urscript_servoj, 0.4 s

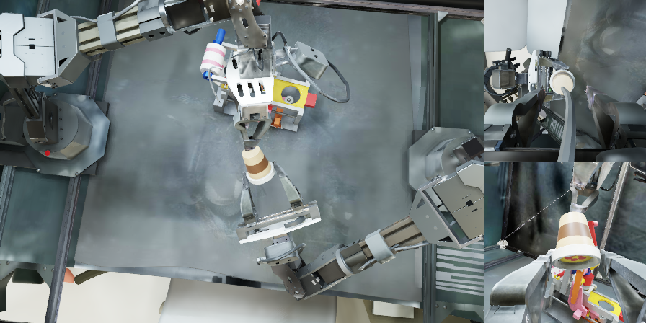R joints 36 33 0 -98 109 107, -87 -5 255, 86 42 29, 36 -90 24, 50. L joints 13 18 -34 -39 102 -11, -36 25 322, -59 -13 -80, 77 18 -61, 51. Camera -196 22 919, 19 1 -98, 9 -100 1
servoj([0.6314, 0.5828, 0.0074, -1.7161, 1.8953, 1.8706]) # right
rq_move(38) # right
servoj([0.2334, 0.3134, -0.5984, -0.6785, 1.7867, -0.1982]) # left
rq_move(34) # left

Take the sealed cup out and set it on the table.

servoj([0.6106, 0.6028, -0.0123, -1.7768, 1.8923, 1.8505]) # right
rq_move(215) # right
servoj([0.2399, 0.2882, -0.5940, -0.6890, 1.7889, -0.1936]) # left
rq_move(33) # left
